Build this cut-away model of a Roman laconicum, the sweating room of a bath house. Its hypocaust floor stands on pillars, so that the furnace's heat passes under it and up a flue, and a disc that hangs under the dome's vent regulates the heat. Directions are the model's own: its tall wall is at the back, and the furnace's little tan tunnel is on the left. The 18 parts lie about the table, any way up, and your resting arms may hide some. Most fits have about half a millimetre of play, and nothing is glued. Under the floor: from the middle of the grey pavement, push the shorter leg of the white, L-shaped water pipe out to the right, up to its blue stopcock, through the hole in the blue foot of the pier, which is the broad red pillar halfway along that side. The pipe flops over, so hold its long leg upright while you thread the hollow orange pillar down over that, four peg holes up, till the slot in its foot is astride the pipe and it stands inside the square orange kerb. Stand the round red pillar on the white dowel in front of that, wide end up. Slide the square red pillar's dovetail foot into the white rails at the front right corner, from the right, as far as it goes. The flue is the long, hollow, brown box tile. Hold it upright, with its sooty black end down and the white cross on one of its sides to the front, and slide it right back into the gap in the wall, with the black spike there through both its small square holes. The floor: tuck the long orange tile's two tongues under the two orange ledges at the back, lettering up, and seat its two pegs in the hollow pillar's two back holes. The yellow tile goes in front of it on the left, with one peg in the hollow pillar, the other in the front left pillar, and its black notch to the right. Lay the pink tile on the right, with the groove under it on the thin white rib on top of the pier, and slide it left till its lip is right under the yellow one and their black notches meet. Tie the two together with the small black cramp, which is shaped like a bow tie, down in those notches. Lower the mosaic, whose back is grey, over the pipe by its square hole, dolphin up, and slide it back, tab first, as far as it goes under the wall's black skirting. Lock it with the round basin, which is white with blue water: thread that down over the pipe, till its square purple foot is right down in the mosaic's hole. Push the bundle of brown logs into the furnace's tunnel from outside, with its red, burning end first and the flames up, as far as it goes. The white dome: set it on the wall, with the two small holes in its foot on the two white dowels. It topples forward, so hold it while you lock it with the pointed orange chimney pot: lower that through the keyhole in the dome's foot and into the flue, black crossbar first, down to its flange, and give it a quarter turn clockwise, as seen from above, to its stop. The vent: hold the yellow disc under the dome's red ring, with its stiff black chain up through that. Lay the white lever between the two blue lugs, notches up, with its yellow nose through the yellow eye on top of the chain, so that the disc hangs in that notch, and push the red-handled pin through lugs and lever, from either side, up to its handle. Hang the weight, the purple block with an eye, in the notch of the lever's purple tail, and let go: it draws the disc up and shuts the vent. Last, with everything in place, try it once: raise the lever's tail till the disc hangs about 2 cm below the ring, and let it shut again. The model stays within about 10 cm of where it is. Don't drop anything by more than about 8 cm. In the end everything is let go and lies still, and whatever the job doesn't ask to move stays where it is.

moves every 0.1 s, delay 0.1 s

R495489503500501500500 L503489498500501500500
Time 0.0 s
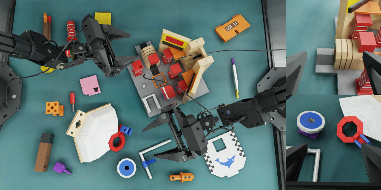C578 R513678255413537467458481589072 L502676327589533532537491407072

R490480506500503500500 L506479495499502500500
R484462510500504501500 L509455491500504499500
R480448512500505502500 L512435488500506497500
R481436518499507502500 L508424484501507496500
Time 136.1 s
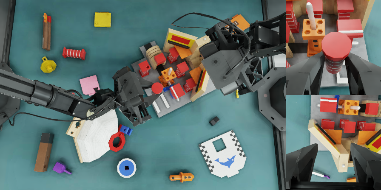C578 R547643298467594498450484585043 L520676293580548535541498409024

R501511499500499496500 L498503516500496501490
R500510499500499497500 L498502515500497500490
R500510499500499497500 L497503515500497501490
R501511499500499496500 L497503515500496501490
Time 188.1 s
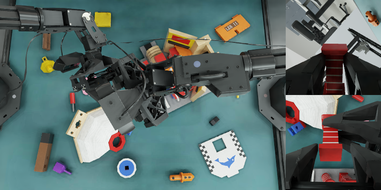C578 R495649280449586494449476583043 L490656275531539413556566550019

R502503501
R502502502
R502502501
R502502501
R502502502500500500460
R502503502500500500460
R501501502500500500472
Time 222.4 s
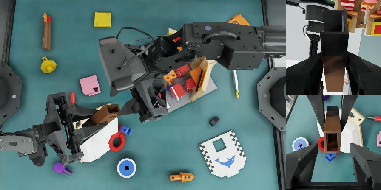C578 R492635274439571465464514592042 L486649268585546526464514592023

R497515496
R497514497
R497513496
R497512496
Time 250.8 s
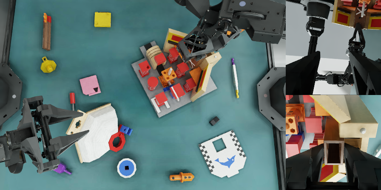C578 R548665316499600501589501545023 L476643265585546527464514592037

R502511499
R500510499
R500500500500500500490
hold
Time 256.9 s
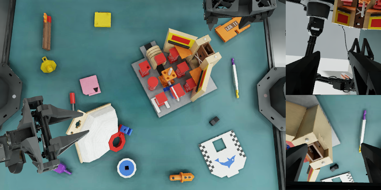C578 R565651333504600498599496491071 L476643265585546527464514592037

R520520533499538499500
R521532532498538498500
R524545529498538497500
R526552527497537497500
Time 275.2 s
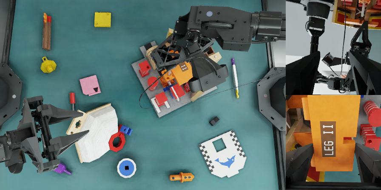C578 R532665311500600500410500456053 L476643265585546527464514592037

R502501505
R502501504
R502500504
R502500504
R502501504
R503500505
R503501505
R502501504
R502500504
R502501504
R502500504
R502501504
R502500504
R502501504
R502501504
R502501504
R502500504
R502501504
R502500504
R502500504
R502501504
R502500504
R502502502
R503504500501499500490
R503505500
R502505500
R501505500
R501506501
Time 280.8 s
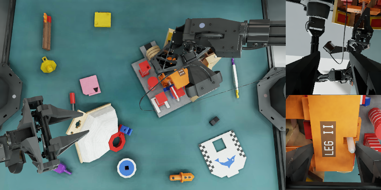C578 R532675311501600500410501455053 L476643265585546527464514592037

R500501504
R500500504
R501500503
R500500504
R500500504
R500500503
R500500503
R501500504
R501500504
R501500503
R500499503
R501500504
R500499504
R500500503
R500500502
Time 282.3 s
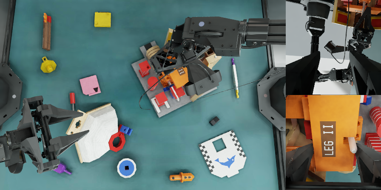C578 R532676312501600500410501456053 L476643265585546527464514592037

R500500502
R500500502
R500500502
R500500502
hold
R500500502
R500500502
R500500502
R500500502
R499501500
R498501497500498501490
R498501494
R499501495
R499500496
R499500498
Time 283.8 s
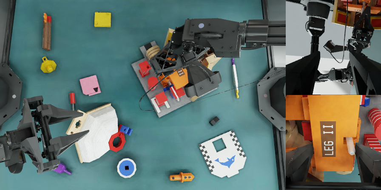C578 R532676311500600500411500455053 L476643265585546527464514592037

hold
R499500498
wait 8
R501502502
R502502504499501500490
R502503507
R502505506
R502505505
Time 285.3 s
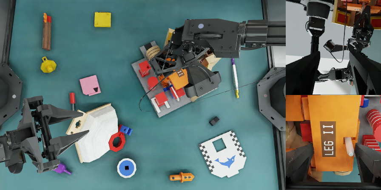C578 R532677311500600500411499455053 L476643265585546527464514592037

R501505504
R502506504
R502505504
R502505504
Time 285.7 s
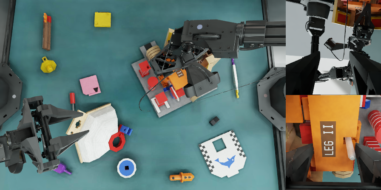C578 R532678311500600499411499455053 L476643265585546527464514592037

R500500500500500500490
R500500500
hold
hold
R500500502500500500514
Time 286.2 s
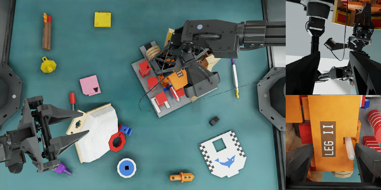C578 R532678311499600499411499455053 L476643265585546527464514592037

R500500501500500500508
R500500501500500500505
hold
R500499502
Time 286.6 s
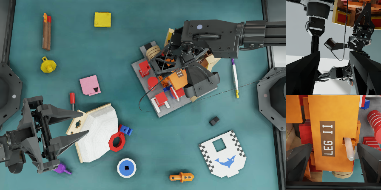C578 R532678311499600499411499455060 L476643265585546527464514592037

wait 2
R500491501
R500482501
R499474500
R496467500
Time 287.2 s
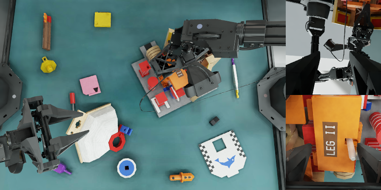C578 R533676310502600499411501455060 L476643265585546527464514592037

R491475491501501500500
R487484484501501499500
R489492486
R492500488501500498500
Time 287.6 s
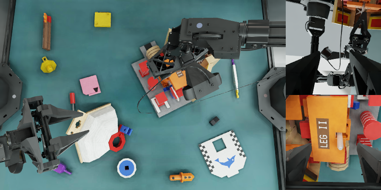C578 R530670305503600499411503454060 L476643265585546527464514592037

R492502491
R492502491501502498500
R493501491
R494501495
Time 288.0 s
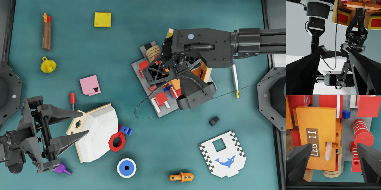C578 R528672302507600500411506455060 L476643265585546527464514592037

R495500496501501500460
R494499496501501500460
R494500495501501499460
R494500494500501499473
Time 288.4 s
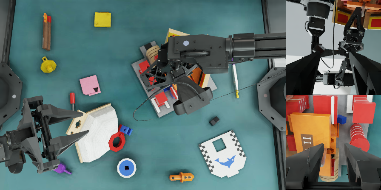C578 R527673300509600500411508455012 L476643265585546527464514592037

R495499497501501500488
R496498499
R496497501
R497496502
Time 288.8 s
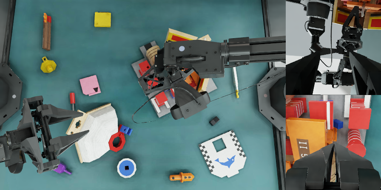C578 R527674298510600501411509455000 L476643265585546527464514592037

R497496502
R497496502
R497496502
R497496502
R497496502
R497496502
R497496502
R497496502
R497496502
R497496502
R497496502
R499498502
R499498502
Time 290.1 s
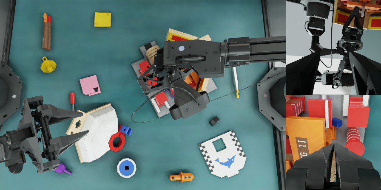C578 R526673298509600501411509455000 L476643265585546527464514592037

R499498502
R499498502
R498498501
R499499501
R499498501
R500498501
R500499501
hold
R500498501
R500503501
R500506501
R501508501499499501500
R503511500
R504511500
R505511501
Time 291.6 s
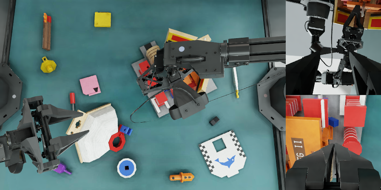C578 R525675298507600501411506455000 L476643265585546527464514592037

R506512501
R505510501
R505509501
R505507501
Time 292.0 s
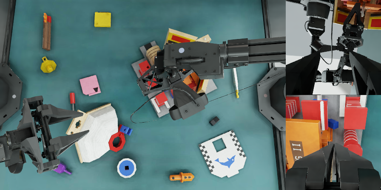C578 R525676298506600501411506455000 L476643265585546527464514592037

R505506501
R505506501
R505506501
R505506501
R505506501
R505506501
R505506501
R505505501
R505506501
R505506501
R505506501
R503504501
R502503500
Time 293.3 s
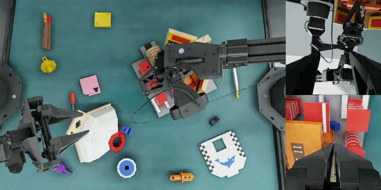C578 R526678298508600500411507455000 L476643265585546527464514592037

hold
R502502500
hold
hold
hold
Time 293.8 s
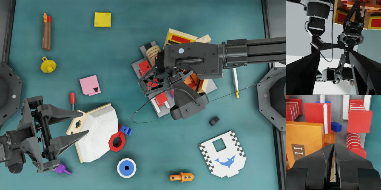C578 R527678298508600500411507455000 L476643265585546527464514592037

hold
R501498501
R503495502501500501500
R503494503
R504493504
R505493505
R505493505
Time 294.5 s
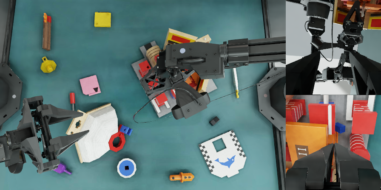C578 R529678299509600501411508455000 L476643265585546527464514592037

R506495504
R506495505
R506495505
R505495505
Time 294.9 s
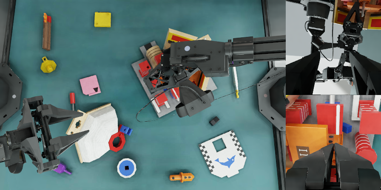C578 R531678300508600501411508455000 L476643265585546527464514592037

R506495504
R505496504
R504497504
R503497504
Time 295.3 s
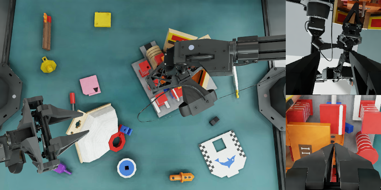C578 R531678300507600500411506454000 L476643265585546527464514592037

R504497504
R504497504
R504498504
R503497504
R503497505
R503498504
R503498504
R503498504
R503498504
R503498504
R503498504
R498492501 L503502509494493500534
R494485498 L507505518488485500534
R492480498 L511506528482475499521
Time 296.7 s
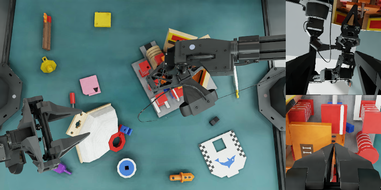C578 R532676301509600501412508454000 L476644267583548529458519589068

R489478496500499502500 L513505534478469499500
R490483496 L512503537477467498500
R492489495 L510501538477466496500
R492492495 L508499537478465495500
